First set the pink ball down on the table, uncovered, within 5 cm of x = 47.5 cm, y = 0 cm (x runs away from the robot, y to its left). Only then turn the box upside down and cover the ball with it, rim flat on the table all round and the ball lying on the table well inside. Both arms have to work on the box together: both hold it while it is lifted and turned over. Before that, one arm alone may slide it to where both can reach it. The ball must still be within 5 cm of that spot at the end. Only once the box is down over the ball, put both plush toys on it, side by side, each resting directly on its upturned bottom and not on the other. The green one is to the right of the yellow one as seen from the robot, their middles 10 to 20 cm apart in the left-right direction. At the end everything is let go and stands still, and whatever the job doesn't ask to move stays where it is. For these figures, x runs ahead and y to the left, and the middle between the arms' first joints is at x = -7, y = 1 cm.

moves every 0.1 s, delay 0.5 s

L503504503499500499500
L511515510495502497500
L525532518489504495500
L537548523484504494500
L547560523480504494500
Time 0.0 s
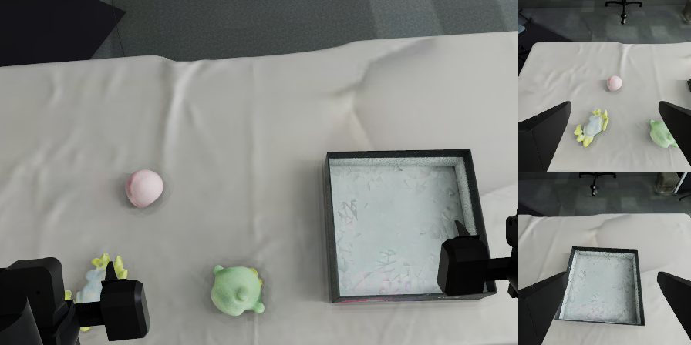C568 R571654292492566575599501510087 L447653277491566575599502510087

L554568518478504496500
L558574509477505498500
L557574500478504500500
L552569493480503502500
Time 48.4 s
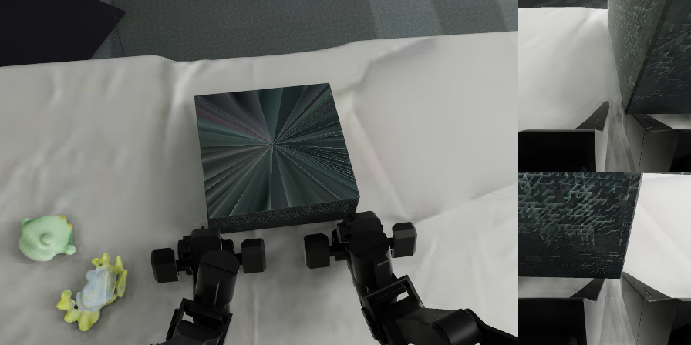C568 R541732319490554584599498514014 L479731312489551585599502511012

R500500494 L501500494
R500500488 L502500488
R502500485 L502500485
R502500486 L501499488
R502500487 L501499488
R502500486 L502500486
R503501485 L502500485
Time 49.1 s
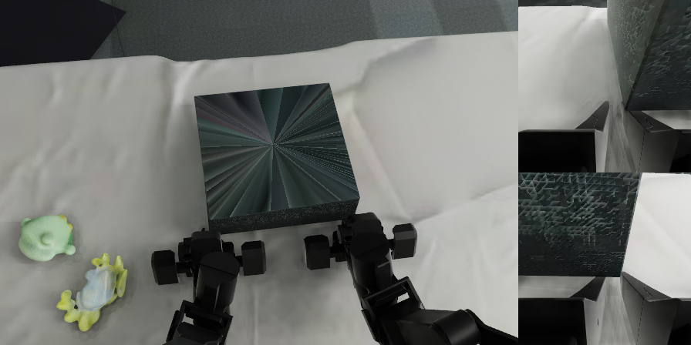C568 R541732317489554583599498514014 L479732311489552585599502511012

R503501486 L501499488
R507499492499500500500 L500495493499500500540
R513498498498500500500 L500490497497500499540
R515498500 L500487499497500499540
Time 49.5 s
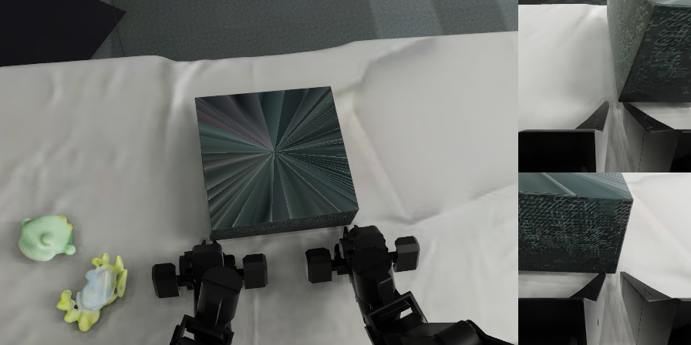C568 R542732312489554584599498514014 L479732305489552585599502511012

R515499499 L500487500497500499537
R515499498498500499500 L500487500497500500524
R515497499 L500486500497500500506
R514496499 L500486500497500500500
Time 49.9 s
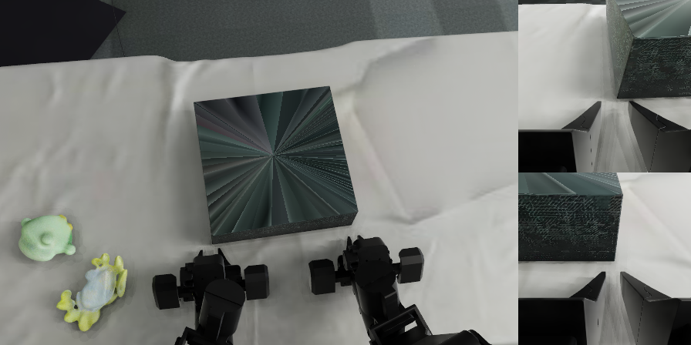C568 R544731308489554583599498513014 L480730301489552585599502511037

R513497498498500500500 L500488499497500499500
R512496499 L501487499497500499500
R512495499 L500487499496500500500
R511495499499500499500 L500486500496500500500
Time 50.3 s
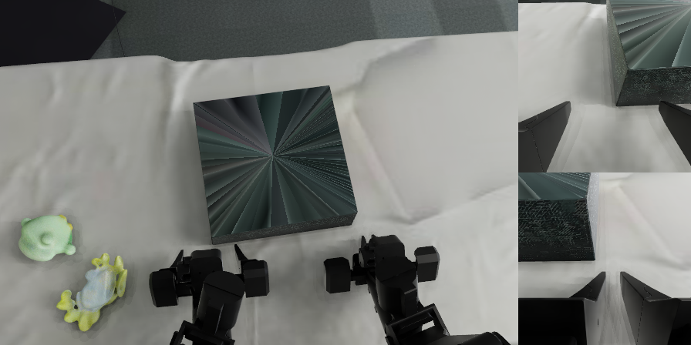C568 R550731308490556582599499513014 L480726301490556582599502511087

R510496499 L500488500
R509496499498500499500 L500488499497500499500
R509493499498500500500 L499486499497500499500
R509493499 L500485499496500499500
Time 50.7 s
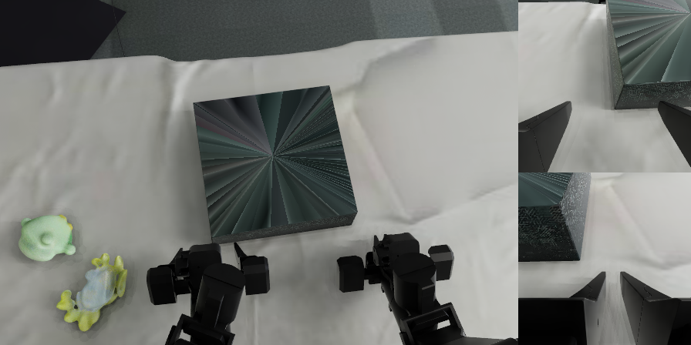C568 R555729308490557581599499513014 L480721301490560579599502511086

R506494499499500500500 L501488500
R504494499498500499500 L500489499497500500500
R502493499 L500487499497500500500
R503492500498500500500 L500484499496500500500
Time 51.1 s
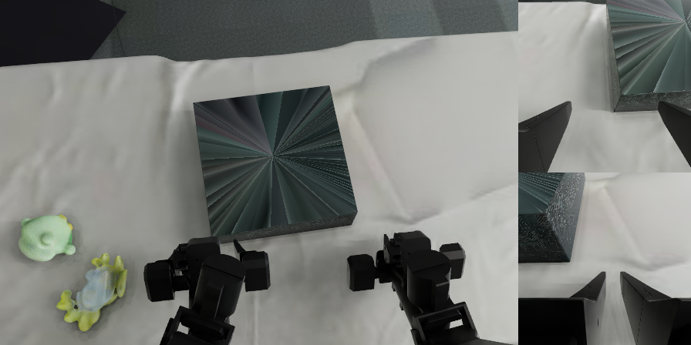C568 R558727308490559580599499513014 L480716300490564576599502511086

R503493500 L500489500
R501497500 L500494500
hold
hold
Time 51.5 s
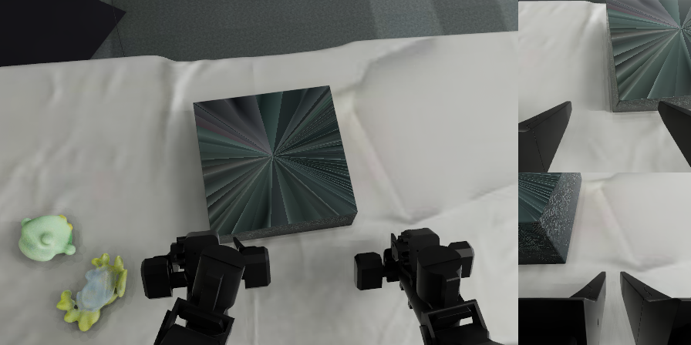C568 R560724307490561579599499513014 L480711300490567573599502511086

hold
hold
L496501502
L483502505498499499500
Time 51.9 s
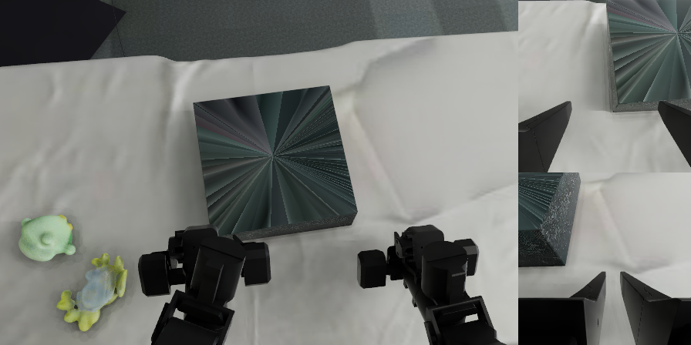C568 R561722307490562578599499513014 L480707300490569571599502511086

L465505508497497498500
L447507510496495498500
L435509509495494497500
L425509505495494496500
L420509499496493495500
L420507493498493494500
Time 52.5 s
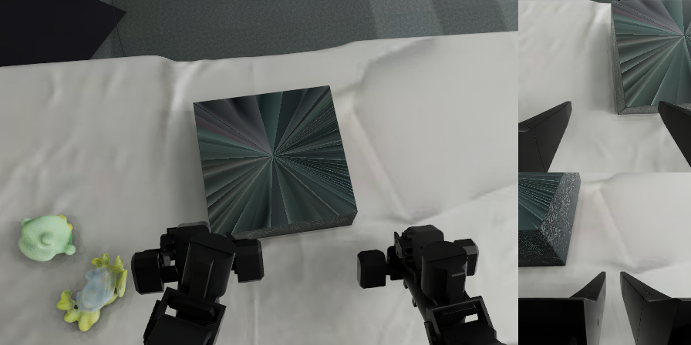C568 R561722307490562578599499513014 L475707301490570570599501513086

L423505488499494495500
L431504484500494495500
L442504483500495496500
L456502485500496496500
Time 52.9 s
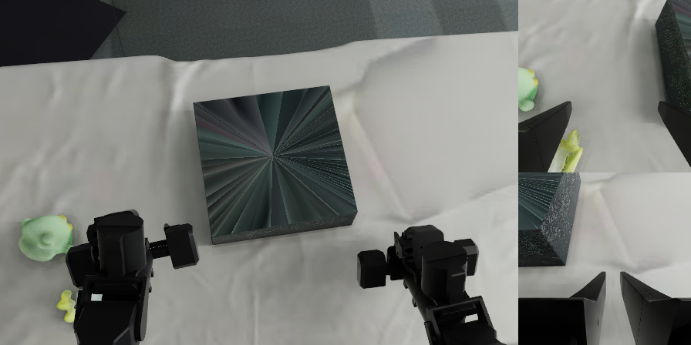C568 R561722307490562578599499513014 L448711304488575565598497521086

L473501490500498498500
L491501496
hold
hold
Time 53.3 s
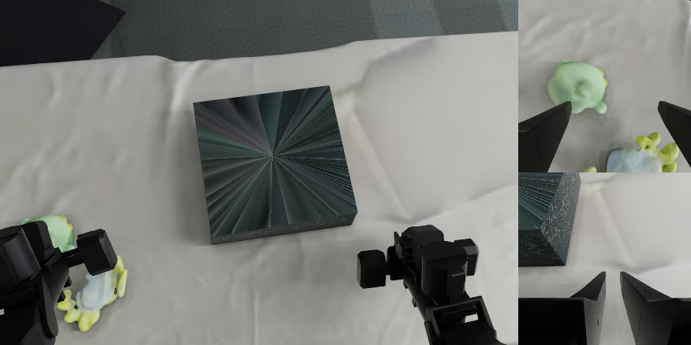C568 R561722307490562578599499513014 L419713299488577563595490531086

hold
hold
L499505504
L499509508
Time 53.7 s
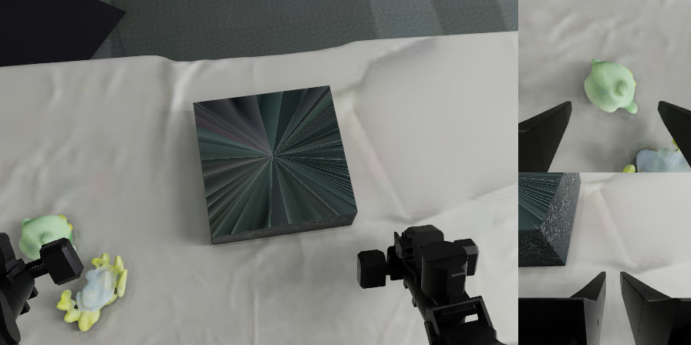C568 R561722307490562578599499513014 L409713296488577563593487534086

L499509509
L498509509
L497509510
L497509510
L497510509
L498510510
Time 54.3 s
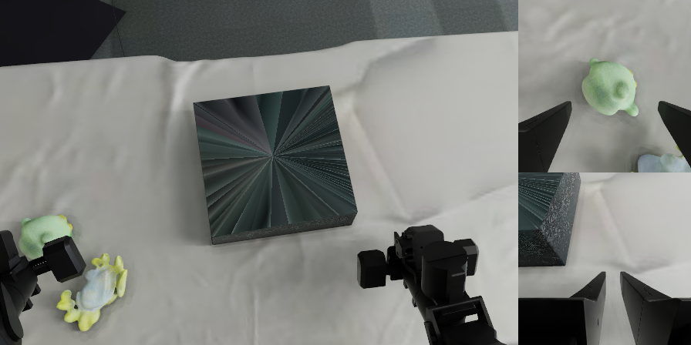C568 R561722307490562578599499513014 L410716297489577563593487533086

L499510511
L498507508
L499507507
L499509508
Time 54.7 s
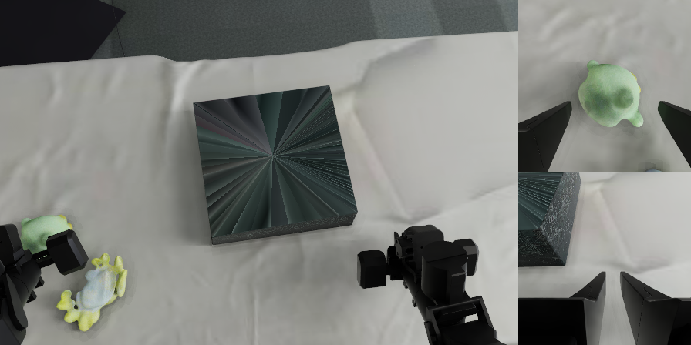C568 R561722307490562578599499513014 L409720301489577563594487533086

L497509510
L499507508
L499504504501500500495
L500501501501500500495
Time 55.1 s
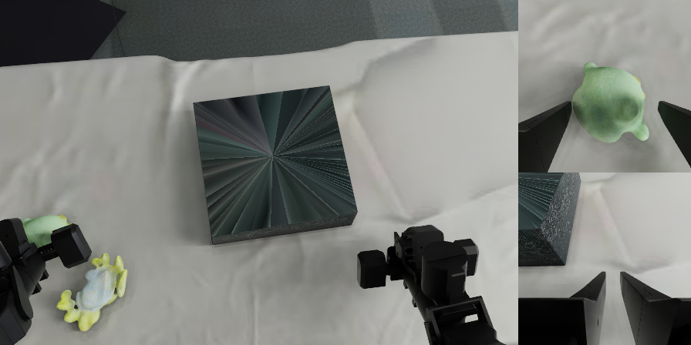C568 R561722307490562578599499513014 L408724304489577563594487533086

L500500500500500500490
L500501499499500500490
L499499500500500500490
L500499500500500500490
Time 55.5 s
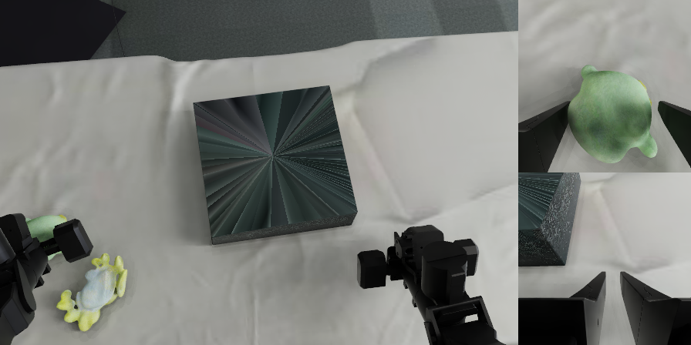C568 R561722307490562578599499513014 L408727307489577563594487533084

L500499501500500500490
L500499501500500500490
L499499500500500500490
L500500500500500500495
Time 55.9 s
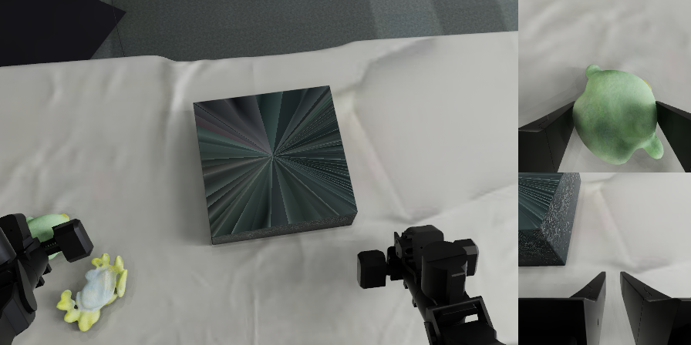C568 R561722307490562578599499513014 L408727307489577563593487533073

L500500500500500500495
L500494500500500500495
L500489499500500500505
L501484500
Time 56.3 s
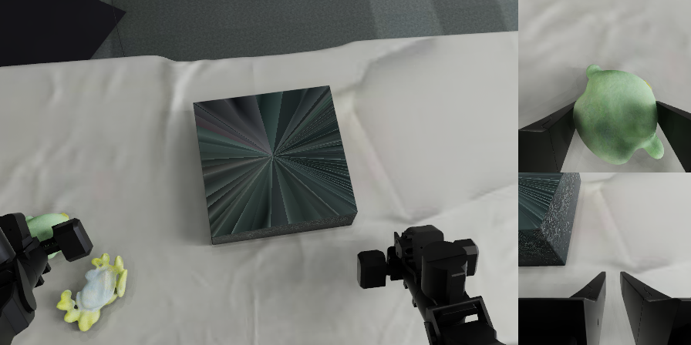C568 R561722307490562578599499513014 L408727308489577563593487533069

L500485500
L500486500
L500486500
L501485500
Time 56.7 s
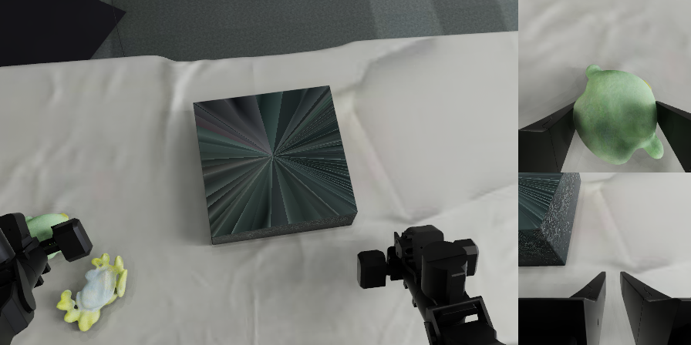C568 R561722307490562578599499513014 L408726307489577563593487533069

L500486500
L500493500
L500498500
hold
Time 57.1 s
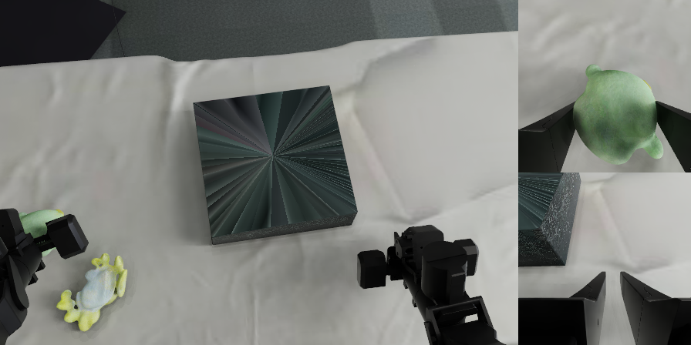C568 R561722307490562578599499513014 L407720307489577563593487533069

hold
hold
hold
hold
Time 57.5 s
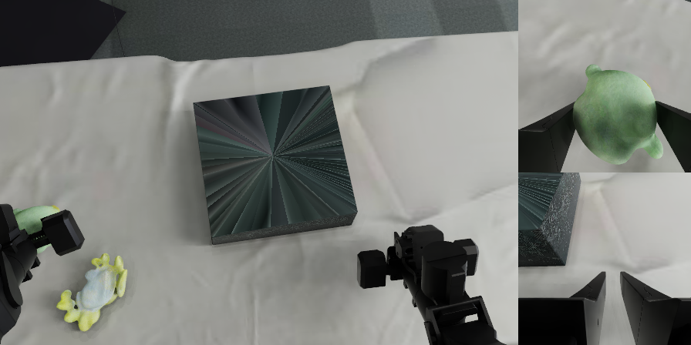C568 R561722307490562578599499513014 L407716307489577563593487533069

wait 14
L504498504
L515496514500503500500
L531492528500507500500
L549490539500511500500
L566486546500513500500
L582484548499515500500
L596482545499516499500
L608481537500518500500
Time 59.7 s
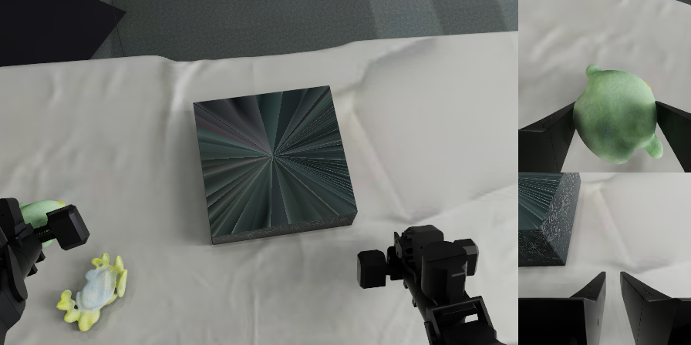C568 R561722307490562578599499513014 L411715311490577563594487530069

L616480527500518500500
L619480515500518500500
L618482502500517500500
L610484492500516500500
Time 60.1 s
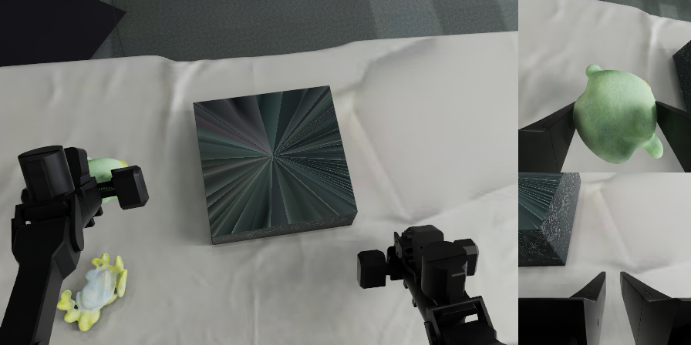C568 R561722307490562578599499513014 L440709329503577563598487511069

L597487484500514500500
L579489482500511500500
L558492483500509500500
L534495489500505500500
